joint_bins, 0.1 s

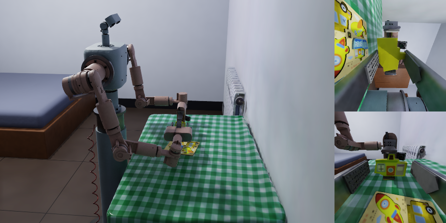R joints -74 90 75 -60 97 77 -105, 402 53 117, -1 100 -2, 100 1 -1, 81. L joints -101 -99 87 -80 -82 91 -2, 399 72 118, 0 -100 1, 2 1 100, 46. Camera 518 -1776 869, -10 93 -34, 99 10 0

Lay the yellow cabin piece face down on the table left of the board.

127 124 128 121 126 127 135 254 127 131 128 125 129 129 125 130
